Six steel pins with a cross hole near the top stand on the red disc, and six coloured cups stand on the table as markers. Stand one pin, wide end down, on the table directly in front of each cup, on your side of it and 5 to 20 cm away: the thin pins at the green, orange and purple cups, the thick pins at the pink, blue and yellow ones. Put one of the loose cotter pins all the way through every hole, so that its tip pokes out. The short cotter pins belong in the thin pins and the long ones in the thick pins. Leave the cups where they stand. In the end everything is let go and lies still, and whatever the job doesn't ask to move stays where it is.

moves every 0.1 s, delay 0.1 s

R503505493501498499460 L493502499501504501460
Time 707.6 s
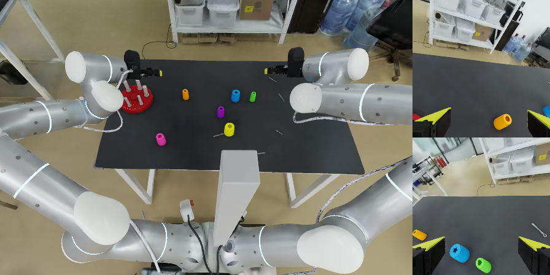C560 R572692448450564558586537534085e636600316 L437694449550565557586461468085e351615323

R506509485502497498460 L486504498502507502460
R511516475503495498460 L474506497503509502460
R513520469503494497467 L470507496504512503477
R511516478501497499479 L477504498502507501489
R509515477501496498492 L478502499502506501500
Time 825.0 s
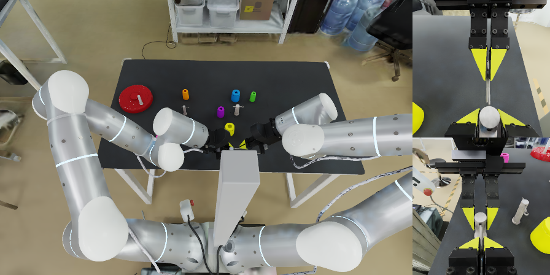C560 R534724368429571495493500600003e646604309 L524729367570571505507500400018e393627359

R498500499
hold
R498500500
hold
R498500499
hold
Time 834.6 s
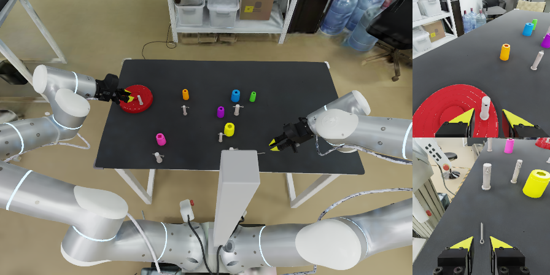C560 R568729370430571489484500599018e657607293 L407714432559571538554501416031e338619306

R482517495 L518520510502500501500
R480519492 L518520510502500501500
R483516493 L514517508
R486514493 L511513506
R491510495 L506509505
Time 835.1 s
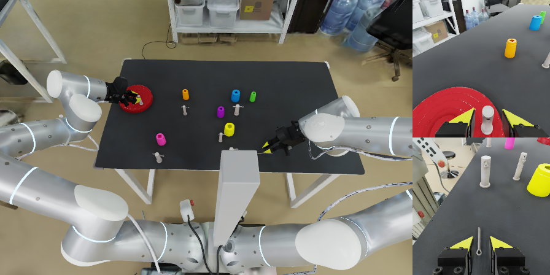C560 R561736370430571490485499599018e654607301 L413722436557571541554505416031e337626314

R494508495 L505506503
R496506497499500500491 L504504502
R497504498499500500491 L503503502
R498503499500500500495 L501502502
R499502499
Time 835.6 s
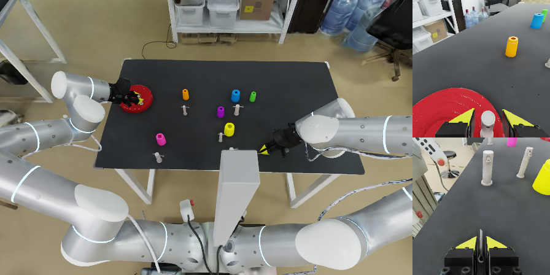C560 R559738369430571489484500599008e653608305 L415724438557571541554504416031e337629316

R499501499
R499501498
R499501498499500500493 L501500500500500500469
R499501498499500500493 L501500500500500500469
L501500500500500500483
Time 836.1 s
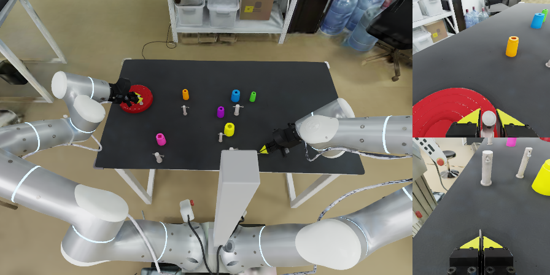C560 R559738369430571489484500599002e653608305 L415724438557571541554505416015e337629316

L500500500500500500488
L500500500500500500488
L500500500500500500488
R500498499 L500496500
R500495499 L500492500
R500487499 L500481500
R499480500 L500473500
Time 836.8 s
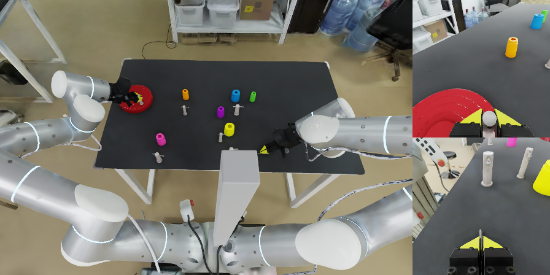C560 R559738369430571488484501599001e653608304 L415723438557571541555504416012e337628316

R499478501 L500469501
R499478502 L500471501
R500486502 L500482500
R500493502 L500491500
R499498500 L500498499
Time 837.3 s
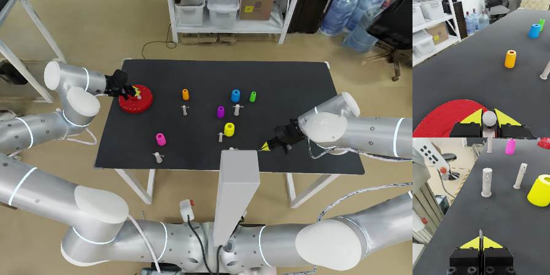C560 R559730369430571488485501599001e655606298 L415713438557571541555505416012e339622312

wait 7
R502499505 L512499498500502500490
R503499509500501500500 L524498497500503500490
R505498514501502500500 L537498495500505500490
R506499513 L541498495500505500490
R506500513500502500500 L539498495500505500490
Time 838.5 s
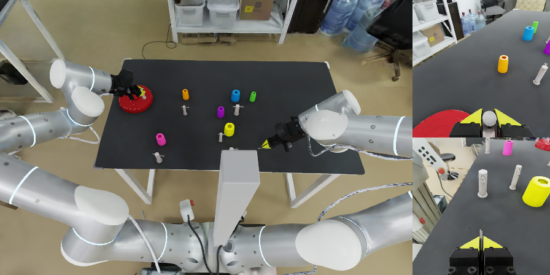C560 R560729372430571489485500599001e655606298 L424711436558571539551505414012e340622314

R506500514 L539498495500505500490
R506500515500502500500 L540498495499505500490
R506499516500503500500 L541498495500505499490
R505500511 L529498498500504499490
R505500512 L529500497500503500490
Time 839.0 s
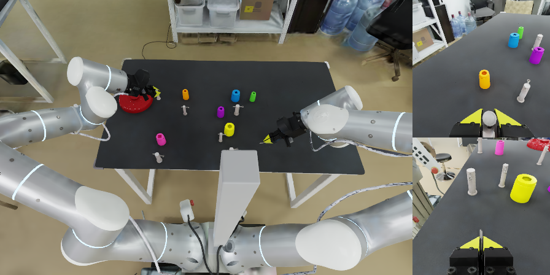C560 R562728378430571492488500599001e654606299 L441710433562571534545504411013e343623321

R506500515500502500500 L534499497500504500490
R507499520 L541497496500505500490
R506500514500502500500 L529498498500504500490
R506500515500502500500 L529499498500504500490
R507500516499503500500 L532499498500504500490
